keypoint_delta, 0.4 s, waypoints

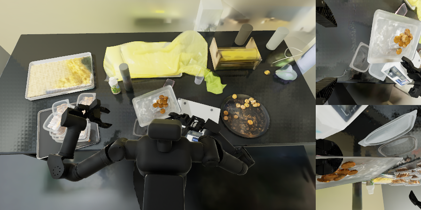R 106 1196 536, -76 41 50, -28 -90 32, 3. L -318 1115 464, 67 74 8, 29 -16 -94, 105. Camera 1327, 1 89 46, 100 -1 0

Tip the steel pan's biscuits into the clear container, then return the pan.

R499499499502496504504504500 L500499500500501500500501501
